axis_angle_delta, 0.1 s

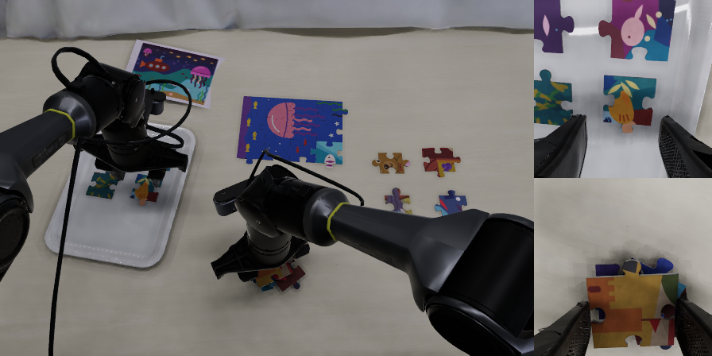R 243 0 35, 1 0 -100, 44 -90 0, 54. L 378 207 57, 3 9 -100, -16 -98 -9, 52. Camera 4 -1 754, 47 0 -88, 1 -100 0

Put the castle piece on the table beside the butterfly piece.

right position: 0.0 -0.2 0.1; rotation: -0.64 0.22 -0.74 0.3; gripper: 4.8
left position: 0.0 0.0 0.0; gripper: 5.2
